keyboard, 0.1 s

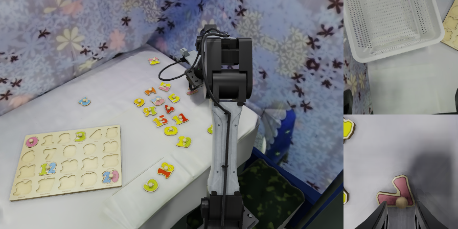R 80 675 755, -21 93 29, 83 2 56, 29. L -455 394 154, -30 88 38, 79 0 61, 98. Camera 707, 0 74 67, 100 0 0

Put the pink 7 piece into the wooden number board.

R> f2 x1
